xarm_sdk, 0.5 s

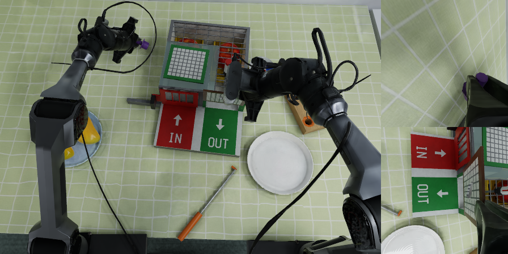R 358 -100 190, 28 39 -88, 96 -11 26, 4. L 622 201 42, 59 -28 -76, 62 -44 65, 14. Camera -6 0 850, 38 2 -92, 4 -100 0
right.set_servo_cartesian([357.6, -100.0, 189.8, 163.4, -23.7, 90.3])
right.set_gripper_position(31)
left.set_servo_cartesian([622.2, 201.1, 41.9, 139.6, -4.8, 58.7])
left.set_gripper_position(116)

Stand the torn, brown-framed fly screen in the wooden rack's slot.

right.set_servo_cartesian([325.1, -167.1, 208.9, 165.5, -23.6, 76.6])
right.set_gripper_position(0)
left.set_servo_cartesian([635.4, 216.8, 59.1, 139.1, -22.9, 51.8])
left.set_gripper_position(0)
